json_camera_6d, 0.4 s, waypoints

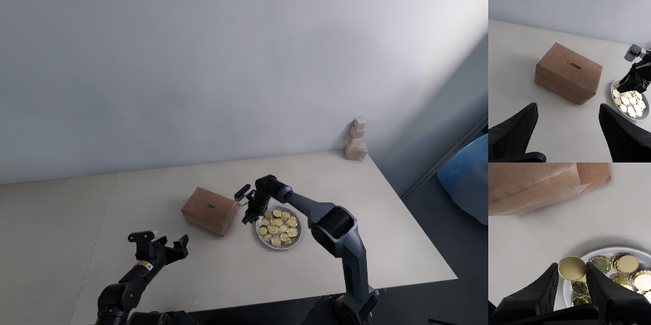R 38 224 887, -17 68 71, 63 -48 61, 33. L -221 244 686, 24 -24 94, 95 -15 -28, 72. Camera 915, -3 -64 -77
{"right": {"position": [0.038, 0.224, 0.887], "rotation": [-0.757, -0.555, 0.346, 0.630, -0.479, 0.611], "gripper": 0.033}, "left": {"position": [-0.221, 0.244, 0.686], "rotation": [-0.212, -0.958, -0.193, 0.947, -0.153, -0.282], "gripper": 0.072}}

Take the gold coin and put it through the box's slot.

{"right": {"position": [-0.002, 0.204, 0.866], "rotation": [-0.183, -0.773, 0.607, 0.888, 0.135, 0.440], "gripper": 0.028}, "left": {"position": [-0.178, 0.192, 0.703], "rotation": [-0.213, -0.976, 0.037, 0.880, -0.208, -0.427], "gripper": 0.050}}
